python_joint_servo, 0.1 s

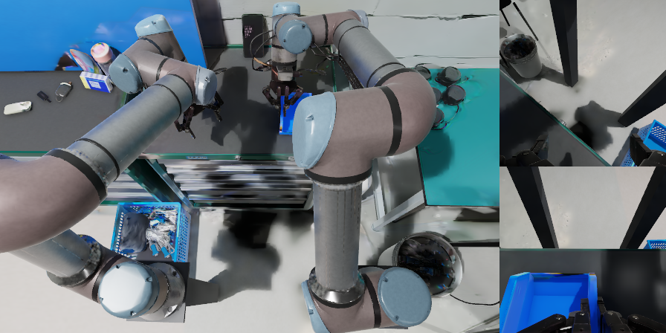R joints 99 -50 72 -82 -85 9, 556 -58 68, -52 1 -86, 1 100 0, 10. L joints 70 -80 105 -100 -113 -54, 443 168 160, -37 -28 -89, -62 79 0, 87. Camera -4 -5 954, 38 5 -92, 2 -100 -5
right.servo_j([1.723, -0.867, 1.263, -1.425, -1.482, 0.150])
right.gripper.move(0.010)
left.servo_j([1.221, -1.388, 1.838, -1.745, -1.976, -0.948])
left.gripper.move(0.087)

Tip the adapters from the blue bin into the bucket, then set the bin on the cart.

right.servo_j([1.723, -0.859, 1.260, -1.426, -1.481, 0.151])
right.gripper.move(0.000)
left.gripper.move(0.088)
